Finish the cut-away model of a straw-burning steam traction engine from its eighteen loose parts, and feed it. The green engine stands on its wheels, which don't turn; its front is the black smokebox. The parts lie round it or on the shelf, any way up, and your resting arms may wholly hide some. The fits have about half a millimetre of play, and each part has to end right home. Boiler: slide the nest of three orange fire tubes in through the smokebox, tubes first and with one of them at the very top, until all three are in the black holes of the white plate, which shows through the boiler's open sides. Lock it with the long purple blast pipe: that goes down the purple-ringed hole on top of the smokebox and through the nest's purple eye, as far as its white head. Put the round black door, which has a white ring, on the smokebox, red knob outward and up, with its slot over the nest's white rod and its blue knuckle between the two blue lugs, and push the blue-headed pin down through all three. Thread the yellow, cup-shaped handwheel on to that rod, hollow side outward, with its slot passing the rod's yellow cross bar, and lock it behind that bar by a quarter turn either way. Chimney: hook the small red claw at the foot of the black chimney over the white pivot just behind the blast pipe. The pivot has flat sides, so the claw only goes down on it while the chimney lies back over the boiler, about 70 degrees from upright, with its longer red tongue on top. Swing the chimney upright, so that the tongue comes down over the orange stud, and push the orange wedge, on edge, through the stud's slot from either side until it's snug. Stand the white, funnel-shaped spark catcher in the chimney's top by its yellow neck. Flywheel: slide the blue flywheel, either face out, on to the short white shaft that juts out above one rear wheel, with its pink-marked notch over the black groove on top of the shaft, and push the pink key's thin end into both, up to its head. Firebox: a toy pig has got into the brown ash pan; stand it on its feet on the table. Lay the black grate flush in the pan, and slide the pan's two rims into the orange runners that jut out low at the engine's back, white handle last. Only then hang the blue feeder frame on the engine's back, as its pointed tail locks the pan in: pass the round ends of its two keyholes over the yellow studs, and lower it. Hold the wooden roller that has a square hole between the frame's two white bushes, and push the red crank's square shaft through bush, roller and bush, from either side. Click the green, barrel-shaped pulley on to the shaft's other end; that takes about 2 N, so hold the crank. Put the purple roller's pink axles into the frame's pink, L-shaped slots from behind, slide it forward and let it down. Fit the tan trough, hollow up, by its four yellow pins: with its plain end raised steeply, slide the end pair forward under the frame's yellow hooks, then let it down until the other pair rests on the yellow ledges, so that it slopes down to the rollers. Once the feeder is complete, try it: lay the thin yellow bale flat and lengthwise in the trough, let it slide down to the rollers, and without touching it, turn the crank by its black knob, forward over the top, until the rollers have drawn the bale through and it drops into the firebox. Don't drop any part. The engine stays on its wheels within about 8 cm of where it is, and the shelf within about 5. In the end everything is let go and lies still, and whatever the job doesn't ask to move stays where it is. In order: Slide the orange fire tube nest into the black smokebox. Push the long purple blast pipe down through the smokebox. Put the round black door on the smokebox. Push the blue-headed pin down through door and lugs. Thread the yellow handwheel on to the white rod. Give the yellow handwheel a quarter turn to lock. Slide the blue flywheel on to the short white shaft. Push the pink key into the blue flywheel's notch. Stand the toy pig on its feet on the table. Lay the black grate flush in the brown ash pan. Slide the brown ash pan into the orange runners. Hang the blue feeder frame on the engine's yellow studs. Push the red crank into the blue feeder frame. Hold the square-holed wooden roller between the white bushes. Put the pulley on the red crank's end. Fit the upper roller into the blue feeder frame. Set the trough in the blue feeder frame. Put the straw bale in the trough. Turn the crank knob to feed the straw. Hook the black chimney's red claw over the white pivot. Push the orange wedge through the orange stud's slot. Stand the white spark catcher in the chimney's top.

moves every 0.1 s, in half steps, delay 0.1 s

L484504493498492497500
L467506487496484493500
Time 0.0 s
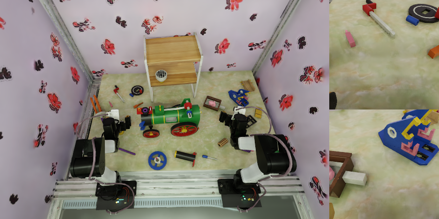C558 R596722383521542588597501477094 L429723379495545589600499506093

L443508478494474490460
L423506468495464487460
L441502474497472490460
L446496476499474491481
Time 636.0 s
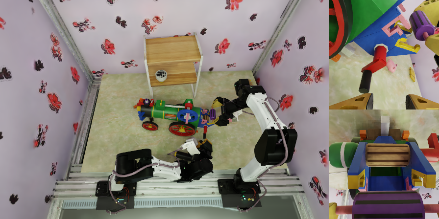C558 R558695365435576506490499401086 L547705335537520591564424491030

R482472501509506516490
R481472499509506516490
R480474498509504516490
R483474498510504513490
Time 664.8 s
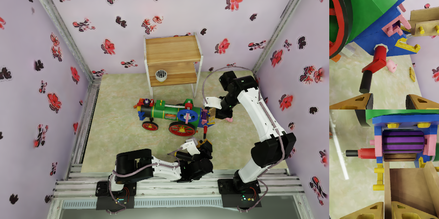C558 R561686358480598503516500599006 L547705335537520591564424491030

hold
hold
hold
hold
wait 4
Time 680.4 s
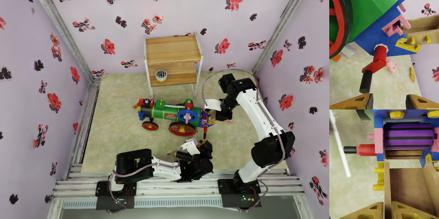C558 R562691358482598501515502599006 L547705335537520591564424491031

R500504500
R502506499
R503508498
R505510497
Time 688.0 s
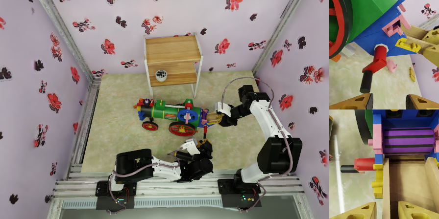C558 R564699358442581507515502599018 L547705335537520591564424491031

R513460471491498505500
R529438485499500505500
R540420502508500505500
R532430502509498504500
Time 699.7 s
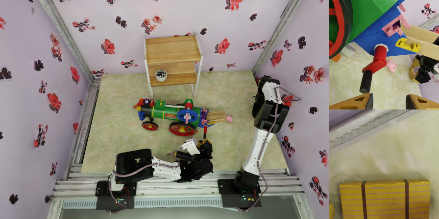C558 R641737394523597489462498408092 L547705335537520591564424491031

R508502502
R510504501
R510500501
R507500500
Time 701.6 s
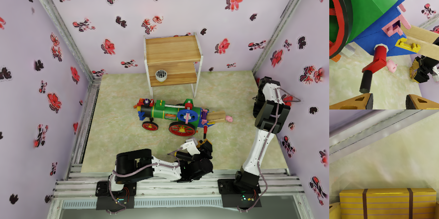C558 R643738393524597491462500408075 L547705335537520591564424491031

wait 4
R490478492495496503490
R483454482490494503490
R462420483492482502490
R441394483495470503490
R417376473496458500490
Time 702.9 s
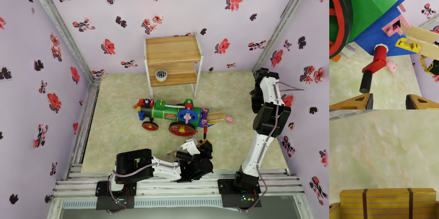C558 R626713390526597498490500400075 L547705335537520591564424491031

R397422435482446501490
R400424436484446500490
R400424433486444499490
R406428435487444498490
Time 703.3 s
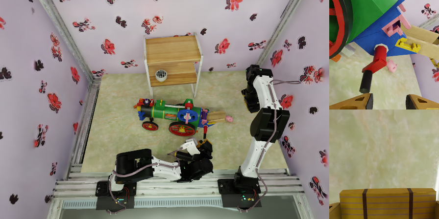C558 R610702384526597501517497402075 L547705335537520591564424491031

R410432434486446496490
R415440439486446496490
R421446440486446496490
R447462450488462495490
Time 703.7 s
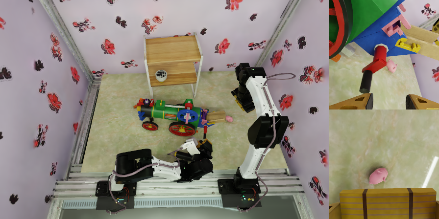C558 R596693379526596506543494410075 L547705335537520591564424491031

R449464453491462496490
R445462454492458495490
R435460452492450495490
R429460451494444494490
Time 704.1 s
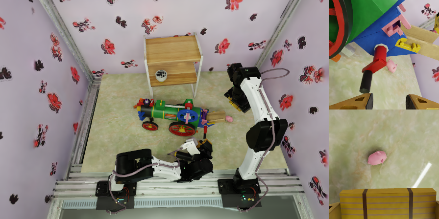C558 R587689375525596509560492420075 L547705335537520591564424491031

R436464454494444494490
R442472457493446492490
R446480460493446492490
R446484464495446491490
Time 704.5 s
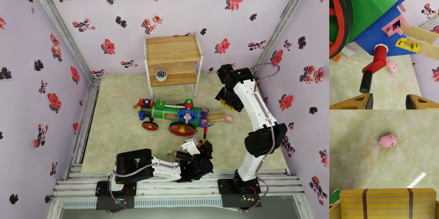C558 R576685372523596515579490439075 L547705335537520591564424491031

R450488467496444493490
R453488472499444494490
R458496476501444495490
R462502483504448495490
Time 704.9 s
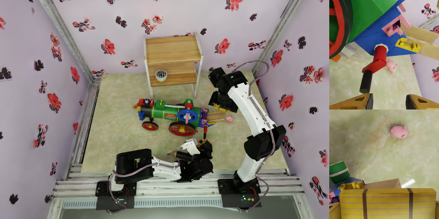C558 R569684367522596517592486462075 L547705335537520591564424491031

R469502490505458497490
R483504494506470499490
R491504493504480500490
R496504489504486500490
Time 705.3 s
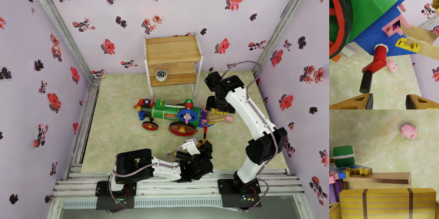C558 R566687366521596520596484478075 L547705335537520591564424491031

R496502489504488500490
R497504488504490500490
R497504488503490501490
R497500490504492500490
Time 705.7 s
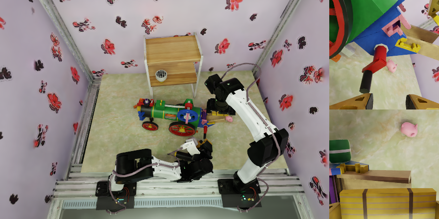C558 R567689364521596519597482481075 L547705335537520591564424491031

R494494494505494501490
R495492496505494501490
R492492495505496501490
R494492494505496501490
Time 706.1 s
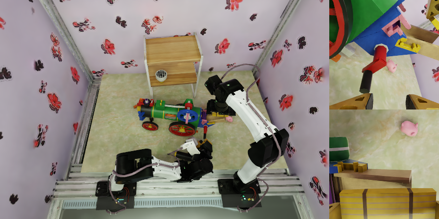C558 R567690364521596519597482482075 L547705335537520591564424491031

R494492494505496501490
R495492496505496501490
R497494499
hold
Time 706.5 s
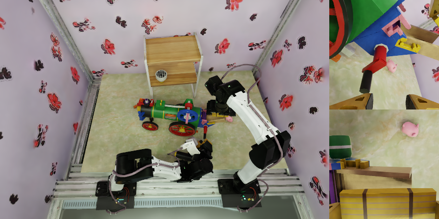C558 R566688363520596521597483483075 L547705335537520591564424491031

hold
hold
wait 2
R503506501
R507510500
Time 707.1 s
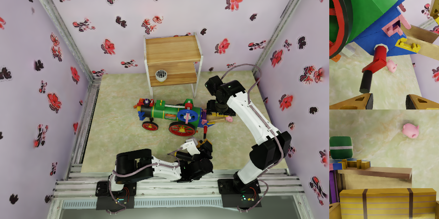C558 R566688363520596522597483484075 L547705335537520591564424491031

R510512501498500501490
R511510503
R511510503
R511508503
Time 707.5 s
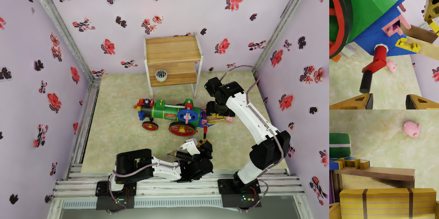C558 R566691363521596521597482486075 L547705335537520591564424491031

R514508504
R515508505
R514506504
R513508502
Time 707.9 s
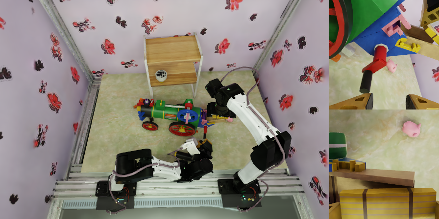C558 R568693363521596521597482486075 L547705335537520591564424491031

R511508503
R513508502
R509502504
R506498503
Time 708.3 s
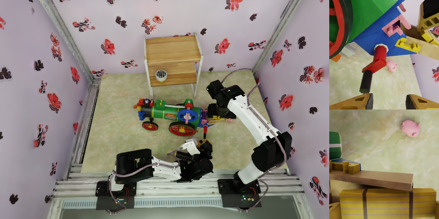C558 R569695363521596521597482486075 L547705335537520591564424491031

R505496504
R505496501
R505496501
R504498500
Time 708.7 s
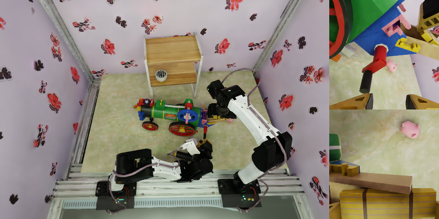C558 R569695363521595521597482485075 L547705335537520591564424491031

hold
hold
R497502499
R497502499
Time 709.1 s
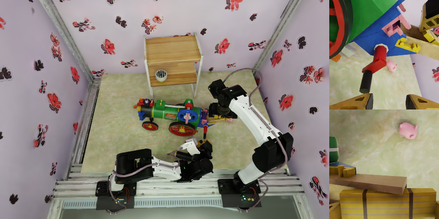C558 R570694363520595522597483484075 L547705335537520591564424491031

R497502499
hold
hold
hold
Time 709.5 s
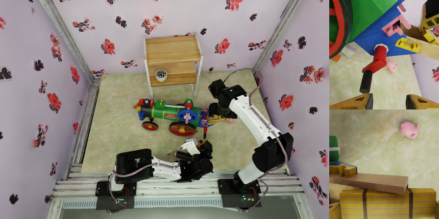C558 R570694363520596521597484484075 L547705335537520591564424491031

R499500498499498498514
R499500498501498497514
R502496492498500497513
R504492486495500496500
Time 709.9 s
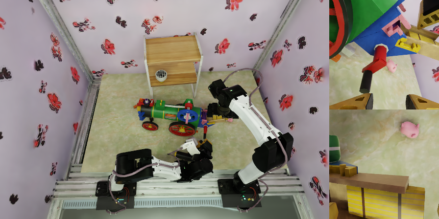C558 R570694363519596521597484484088 L547705335537520591564424491031

R503480477492500495500
R502468471491500493500
R491438477498500497500
R479414492506500499500
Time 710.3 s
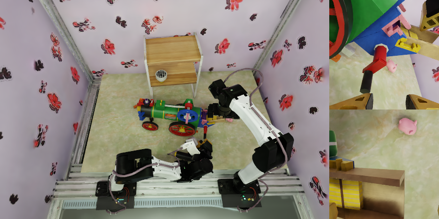C558 R570691362520596520597483485088 L547705335537520591564424491031

R482432492
R492466491
R504500486491506493500
R506504490491506493500
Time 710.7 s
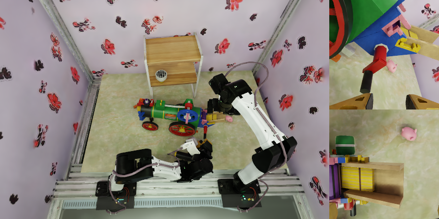C558 R567683361517595525598486486088 L547705335537520591564424491031

R501502495494504494500
R501502497494504494500
R500502500497504495500
hold
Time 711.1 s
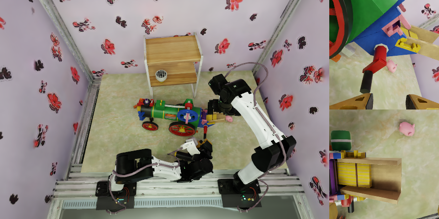C558 R567683361519596522598484485088 L547705335537520591564424491031

hold
R503496501
R503498501
R501498502
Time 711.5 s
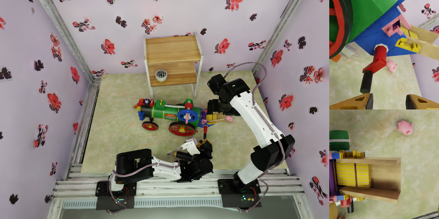C558 R567683361520595522597483484088 L547705335537520591564424491031

hold
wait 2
L498508501504498511500
L496518505509498523500
L497530506511496535500
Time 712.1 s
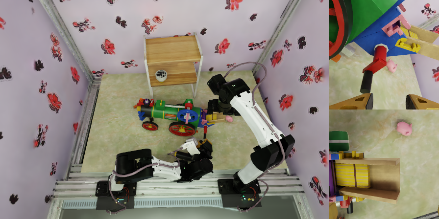C558 R568683361521595522597483484088 L547705335536520591566425490031

L498540508512496540500
L500540507512494540500
L499526505508496530500
L499520505508496525500
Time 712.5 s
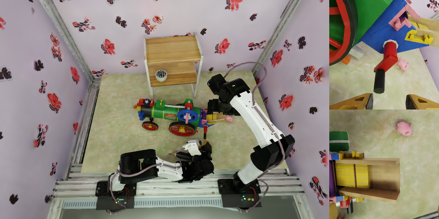C558 R568683361521595522597483484088 L546710336533521592576436487031

L500520504506496522500
L503524505506496522500
L503528505506496522500
L503528505507498524500
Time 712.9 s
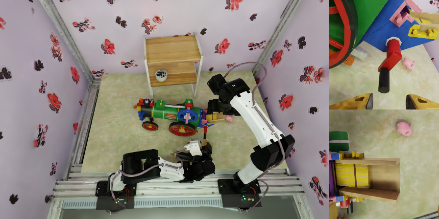C558 R568683361521595522597483484088 L547712336531521593581443486031

L502524503506498522500
L500516504505498516500
L500508504503496510500
L500506504502496508500
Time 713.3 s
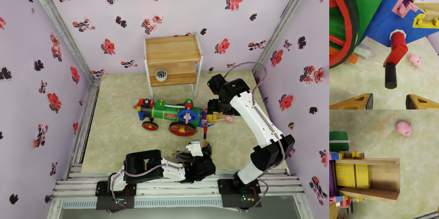C558 R568683361521595522597483484088 L547714336530522593584448485031

L500506504502496508500
L499508503502496508500
L497510502501496506500
L497508502
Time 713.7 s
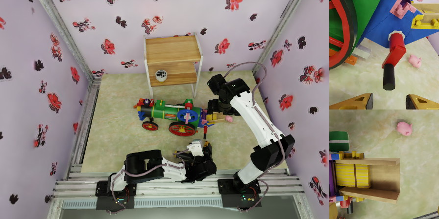C558 R568683361521595522597483484088 L547715336529522593585450485031

L498504501
hold
hold
hold
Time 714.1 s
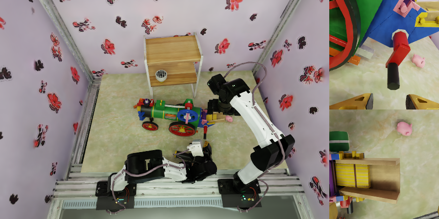C558 R568683361521595522597483484088 L547715337528522594586451486031

hold
L508502514
L515506526500500500500
L519508535
L517506536
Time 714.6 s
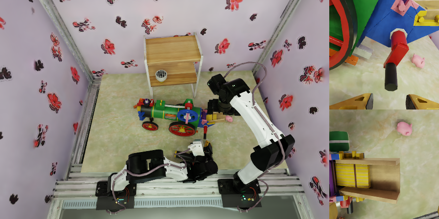C558 R568683361521595522597483484088 L548716339526522594587452487031

L517502532
L520498523499506494500
L522498517499508494500
L521498516499508494500
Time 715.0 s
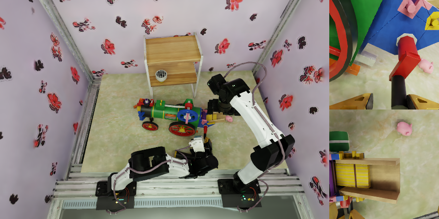C558 R568683361521595522597483484088 L549718344524522594588454488031

L519496517498506492500
L517496518499506491500
L519496517499506491500
L516498511499506491500
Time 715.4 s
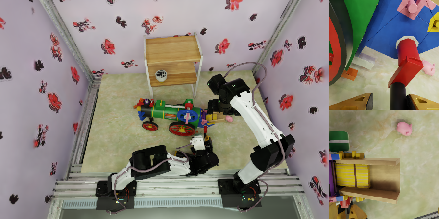C558 R568683361521595522597483484088 L549718346524523595589455489031

L516494504499508491500
L515490503499508491500
L514490501498506489500
L514490501498506489500
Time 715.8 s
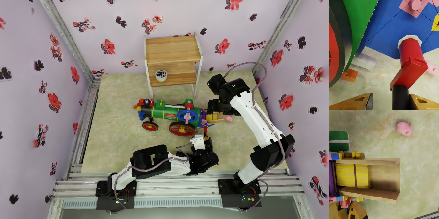C558 R568683361521595522597483484088 L550719347524523594589456488031

L514490501498506489500
L513490502499506491500
L508490502500504493500
L505492501
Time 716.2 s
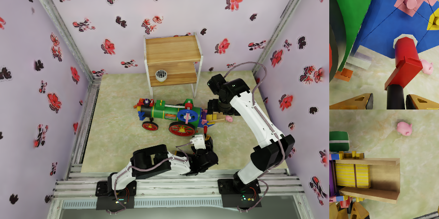C558 R568683361521595522597483484088 L551718347527523594587453487031

L503496501
hold
hold
hold
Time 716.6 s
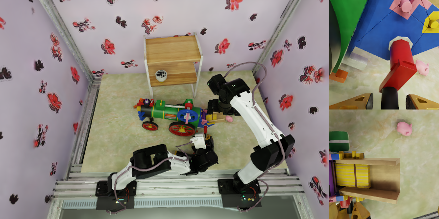C558 R568683361521595522597483484088 L552718347528522594586451486031

L497500499500500500495
L497500499500500500495
L497500499500500500495
L497500499500500500495
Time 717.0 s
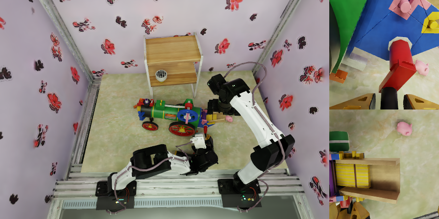C558 R568683361521595522597483484088 L552718347528522594586451486026

L497500499500500500495
L497502499500500500495
L497502499498500501495
L497502499498500501495
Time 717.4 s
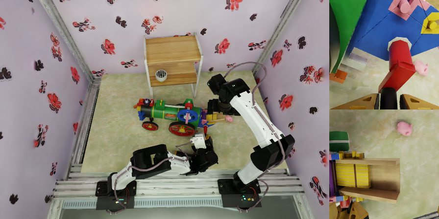C558 R568683361521595522597483484088 L552717347528522594586451486018

L497502499498500501495
L497502499498500501495
L497502499498498501495
L497502499499498503495
